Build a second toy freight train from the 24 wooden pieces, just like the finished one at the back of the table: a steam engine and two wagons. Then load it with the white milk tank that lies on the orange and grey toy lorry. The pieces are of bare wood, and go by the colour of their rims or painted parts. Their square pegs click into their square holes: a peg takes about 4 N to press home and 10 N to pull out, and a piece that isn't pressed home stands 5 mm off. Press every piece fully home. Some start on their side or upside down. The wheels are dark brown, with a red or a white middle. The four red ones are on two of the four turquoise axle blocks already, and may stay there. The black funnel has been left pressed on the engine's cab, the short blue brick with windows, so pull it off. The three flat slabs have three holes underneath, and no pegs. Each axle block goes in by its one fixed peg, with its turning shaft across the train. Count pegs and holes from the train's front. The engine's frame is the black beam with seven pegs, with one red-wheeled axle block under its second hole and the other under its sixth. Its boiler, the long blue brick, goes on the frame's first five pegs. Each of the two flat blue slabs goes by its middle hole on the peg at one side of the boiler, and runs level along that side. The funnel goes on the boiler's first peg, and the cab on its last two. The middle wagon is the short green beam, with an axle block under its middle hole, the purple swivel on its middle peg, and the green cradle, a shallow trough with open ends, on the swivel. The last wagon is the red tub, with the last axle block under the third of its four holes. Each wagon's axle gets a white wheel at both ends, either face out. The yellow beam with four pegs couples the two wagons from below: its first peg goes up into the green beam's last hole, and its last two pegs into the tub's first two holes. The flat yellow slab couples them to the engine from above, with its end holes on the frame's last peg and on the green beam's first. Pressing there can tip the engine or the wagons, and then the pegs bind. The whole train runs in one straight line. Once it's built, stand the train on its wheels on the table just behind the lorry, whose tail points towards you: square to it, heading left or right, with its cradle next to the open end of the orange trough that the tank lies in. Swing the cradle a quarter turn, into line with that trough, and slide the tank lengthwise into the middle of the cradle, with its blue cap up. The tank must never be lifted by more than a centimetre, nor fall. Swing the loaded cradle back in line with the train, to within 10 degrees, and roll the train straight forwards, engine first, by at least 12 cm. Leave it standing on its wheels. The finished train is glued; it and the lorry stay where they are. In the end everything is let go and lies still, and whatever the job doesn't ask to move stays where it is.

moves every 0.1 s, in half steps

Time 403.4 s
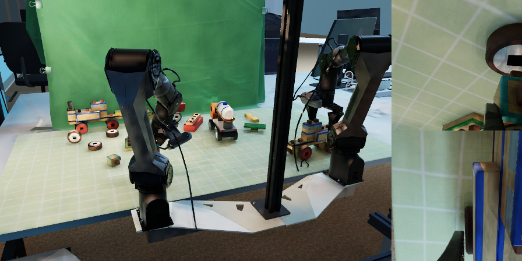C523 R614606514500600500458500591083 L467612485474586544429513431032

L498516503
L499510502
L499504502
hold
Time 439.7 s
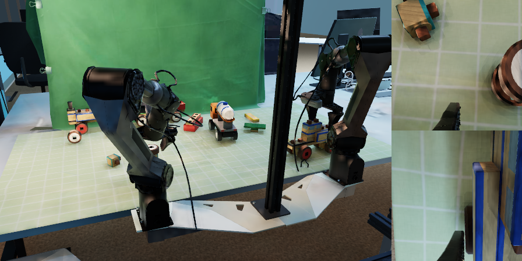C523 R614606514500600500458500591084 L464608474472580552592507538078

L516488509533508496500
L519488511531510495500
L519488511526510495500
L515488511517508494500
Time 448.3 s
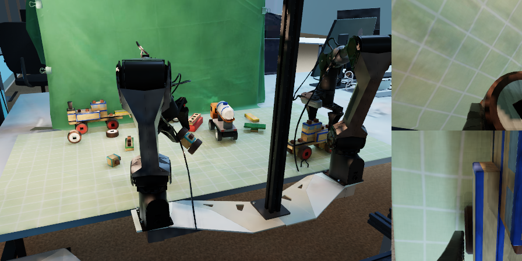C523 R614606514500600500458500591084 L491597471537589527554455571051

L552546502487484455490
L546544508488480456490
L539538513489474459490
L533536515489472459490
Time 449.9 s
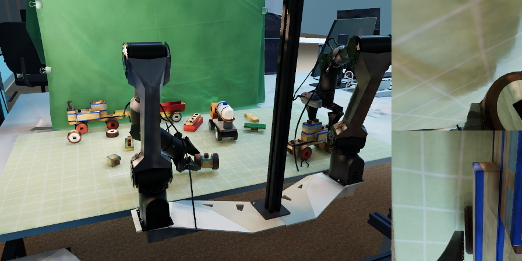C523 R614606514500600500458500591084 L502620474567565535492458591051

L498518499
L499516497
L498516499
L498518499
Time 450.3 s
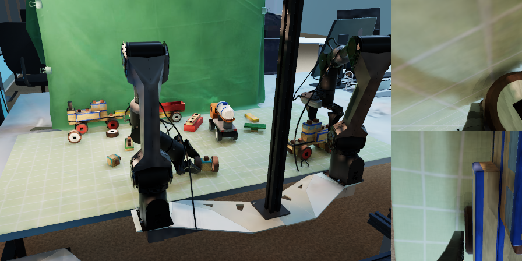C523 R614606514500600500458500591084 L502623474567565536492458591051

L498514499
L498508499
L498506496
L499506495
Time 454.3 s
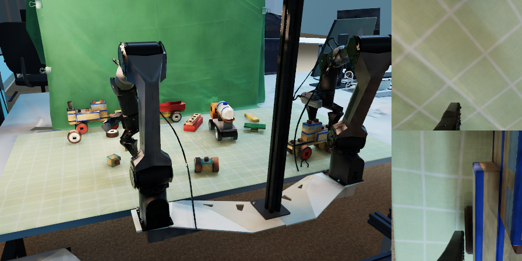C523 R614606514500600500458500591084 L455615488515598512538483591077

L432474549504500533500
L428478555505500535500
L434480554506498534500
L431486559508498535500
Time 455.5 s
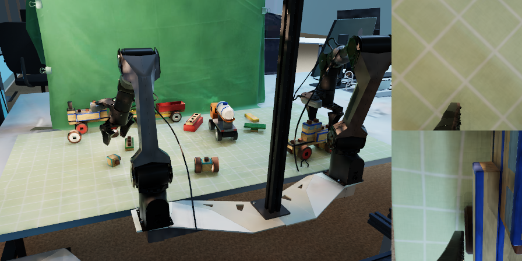C523 R614606514500600500458500591084 L426617514465591521549499587077

L460490592518510529500
L467488596521514528500
L472488595520514525500
L480490597521516524500
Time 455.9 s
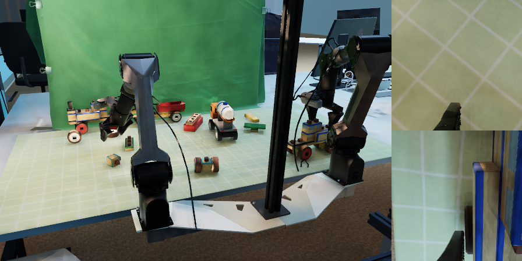C523 R614606514500600500458500591084 L421619528455584530556500583077

L488490592520518521500
L495490585519516518500
L496486574517514515500
L499486562516512512500
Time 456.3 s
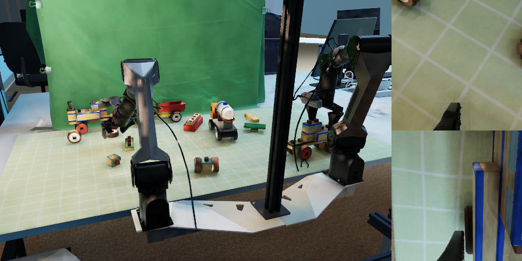C523 R614606514500600500458500591084 L420621539451577540563500577077

L502484552513510510500
L502484545512508507500
L503484539510506506500
L503482534510504506500
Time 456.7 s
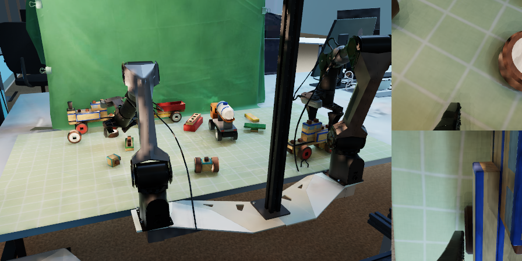C523 R614606514500600500458500591084 L420622544450574545567501574077

L502482532509504505500
L501482533510504503500
L501482533510504503500
L503480527510504503500
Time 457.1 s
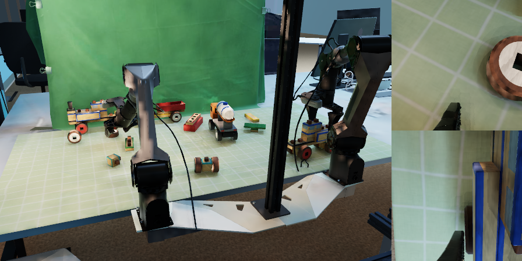C523 R614606514500600500458500591084 L421623547450573547569501572077

L501480522508502502500
L500478516508500502500
L499480513506498501500
L499480513506498501500
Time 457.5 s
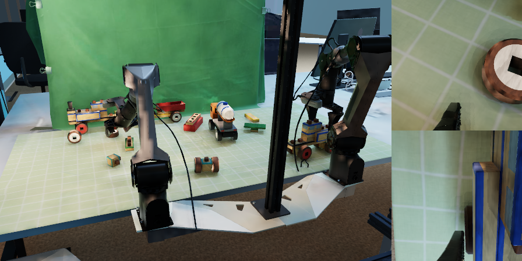C523 R614606514500600500458500591084 L421623547450572548570500571077

L499480513506498501500
L499480513506498501500
L498478511506498501500
L498478511506498501500
L498478511506498501500
L498478511506498501500
L498478511506498501500
L498482511
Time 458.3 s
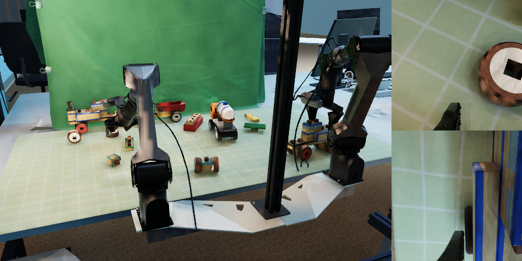C523 R614606514500600500458500591084 L421622548450572549570499572077

L499486506
L498490503
L497492501
L497492501
L498494499
L498494499
L498494499
L498494499
L498494499
L498494499
L500494500
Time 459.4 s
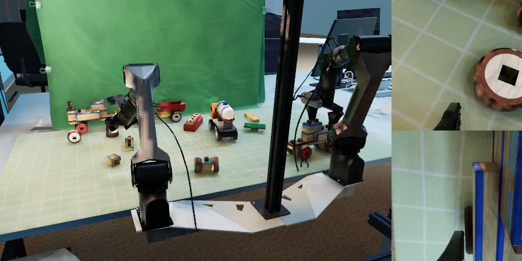C523 R614606514500600500459500591084 L421621549450571550570499572077

L500496500
hold
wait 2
L488510509
L478518515
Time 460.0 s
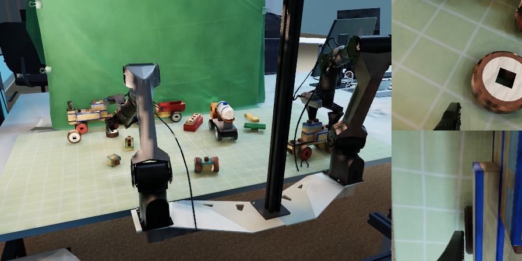C523 R614606514500600500459500591084 L421620550450570551570498572077

L474528517
L476530509
L480530507
L483524509
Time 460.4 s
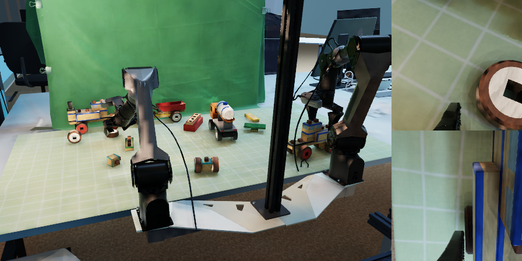C523 R614606514500600500459500591084 L418624552449571550569498573077

L486524513
L486524513
L488520509
L488520509
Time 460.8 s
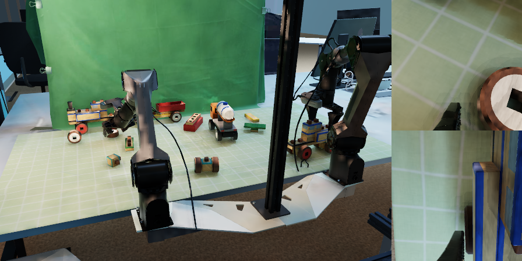C523 R614606514500600500459500591084 L417625554449570550569499572077

L488520509
L489520507
L492518502
L495514501
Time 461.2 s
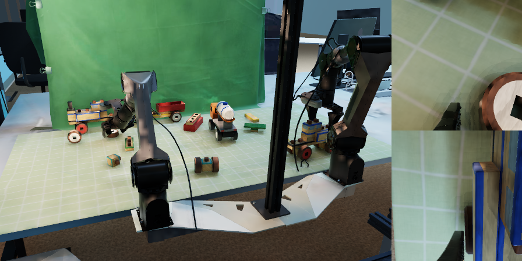C523 R614606514500600500459500591084 L416627554449570550569499572077

L497512501
L497512501
L497512501
L497512501
L497512501
L496510500
L497506501
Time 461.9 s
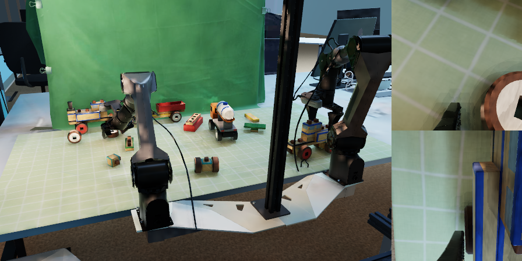C523 R614606514500600500459500591084 L415628555450571550570499572077

hold
hold
L500500500500500500462
L501502498500500500462
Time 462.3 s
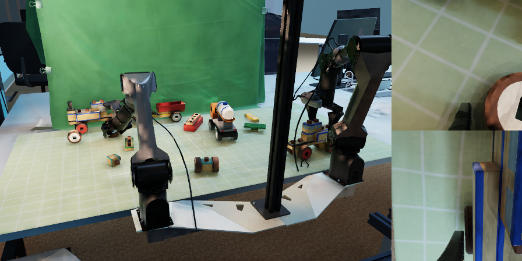C523 R614606514500600500459500591084 L415628555450571550570499572058

L501502498500498500476
L501502498500500500489
L501502498500500500489
L501502498500500500489
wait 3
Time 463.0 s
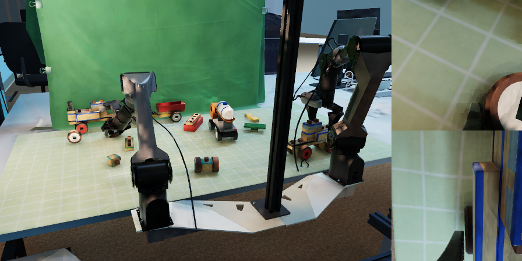C523 R614606514500600500459500591084 L415628555450571550570499572051

hold
hold
hold
hold
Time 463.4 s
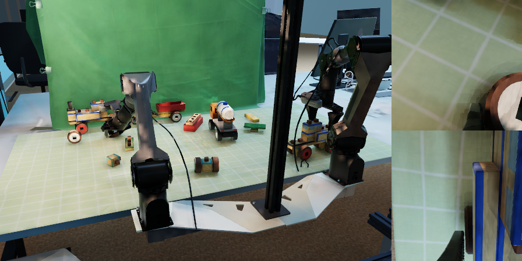C523 R614606514500600500459500591084 L415628555450570550570499572051

hold
R503476511514500499500 L501478498
R504452521529502498500 L501456498
R504432525539506500500 L529444494498498492490
R501422526545510503500 L553438492497496485490
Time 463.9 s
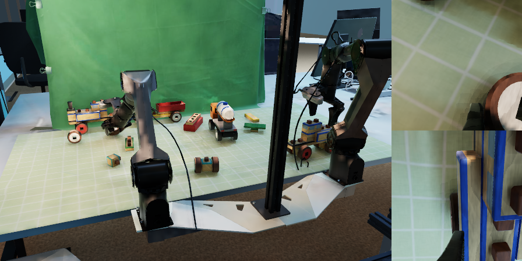C523 R615598516501599514459487590084 L417624554452572549570498572051

R501440519533508503500 L549452491497496485490
R493456512524514507500 L565464492497498482490
R488468509519518511500 L574474488494500478490
R485470505519524516500 L586476483494500475490
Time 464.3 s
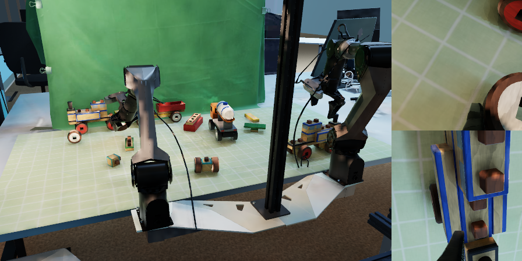C523 R614591517499596527467474591084 L427619552459578547568492573051

R487476506515518511500 L565482487495500481490
R485482505511520513500 L569484485493502480490
R481488505509522517500 L576486482493504477490
R477488503507524520500 L590484476490506473490
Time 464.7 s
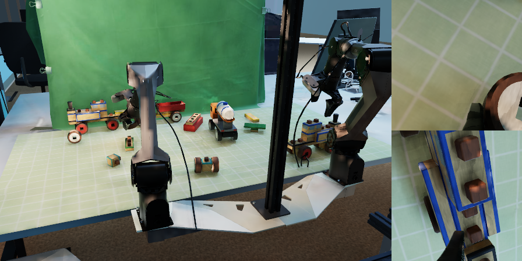C523 R612589517496595532480468593084 L438617550468583545567486573051

R481490505507518516500 L570486483493506480490
R480496502503520515490 L571486481493506480490
R479500500502522517490 L577484480493508477490
R478502499500526521495 L590482476492510474490
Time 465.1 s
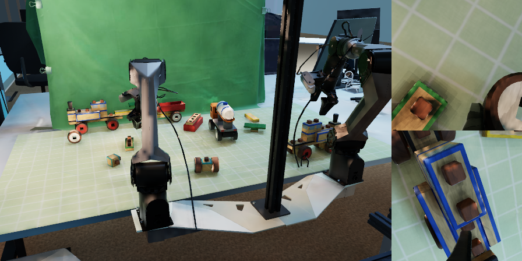C523 R610588516492594533494466594075 L449615548479588543567481571051

R482502499500518516500 L571484481493508480490
R481502501500520516500 L572484480493510480490
R480504498499522518500 L578480478494512478490
R477504496497526521500 L591476474495514474490
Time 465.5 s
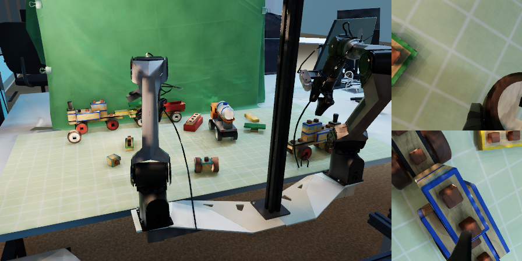C523 R607589516488594533507468594074 L460613545491591541568475569051

R482504499500518516500 L573480482496510479490
R482502499499518518500 L572478480496512479490
R480504498497522517500 L577476475494514478490
R476504498497526521500 L591472472495516474490
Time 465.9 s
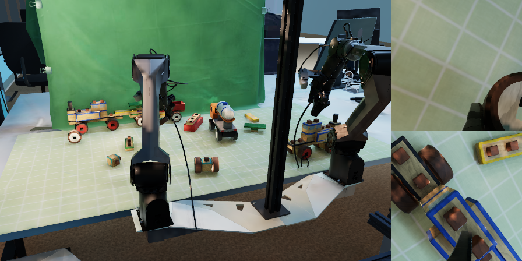C523 R605589515484593533521471593074 L470610542503592540568469566051

R482502499497520517500 L573476478496514479490
R482502499497520517500 L574476476496514479490
R480502498497522517500 L579476472495516476490
R479502497495526520500 L591472467495518474490
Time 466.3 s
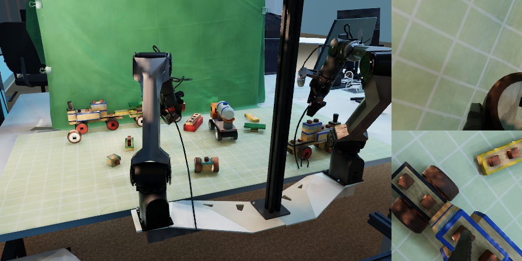C523 R602589514480592532534476591074 L481606539516591538568462562051

R482502499497520517500 L571476474496516479490
R482502499497520517500 L574480472496516479490
R480502498494522518500 L579484467495516476490
R479500497493526519500 L593486459494520471490
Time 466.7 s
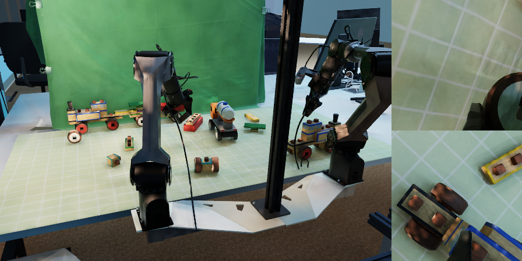C523 R600590514476592532546482587074 L492604535529589534568456559051

R484500500495518516500 L574486469495516476490
R482502499495518516500 L573490466495516476490
R480502498494520518500 L578492462494514475490
R480502495492526521500 L591494456492516470490
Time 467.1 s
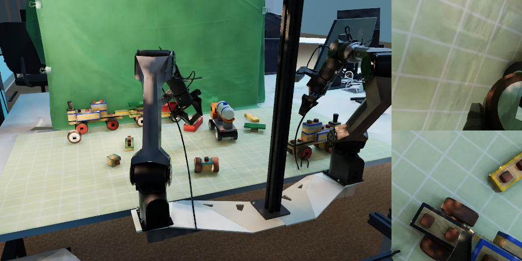C523 R598590513472591531555488583074 L501604531540587530566450556051

R485500498495520516500 L571492465495514476490
R483500497495520516500 L572490463495514476490
R480500498494522518500 L577488459495514474490
R479500497491526520500 L590486453493514468490
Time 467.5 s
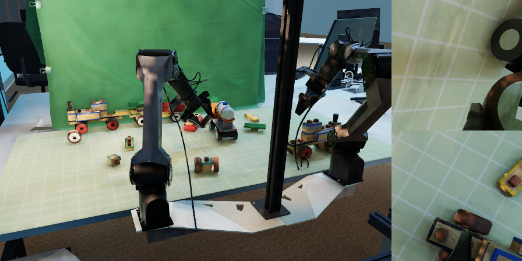C523 R595590512468589531567498575074 L513605525553581524562443555051

R476500498490526522500 L595484449493514464490
R476498498490528522500 L593480448493514464490
R477498496490526522500 L590476448493512464490
R477498496490528522500 L588472449494510462490
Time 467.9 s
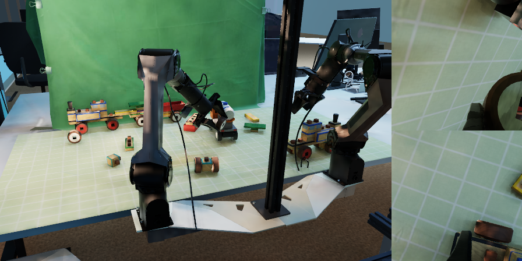C523 R592589511463588530576510564074 L526604517567572518554436555051

R477498496489528523500 L590470446494510459490
R479498497490526522500 L582470451494508462490
R479498497489528523500 L581464448494506459490
R477498496487528522500 L579462449494502459490
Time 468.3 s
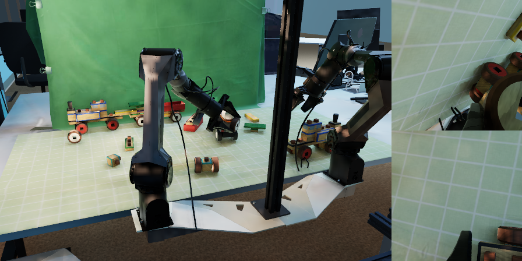C523 R588589510458585530583523551074 L538602510579559514542430558051

R480498498488526521500 L571462453494502462490
R479496500487528522500 L563462460495500465490
R479496497487526522500 L554464467498498468490
R480496498488524521500 L545466471498498471490
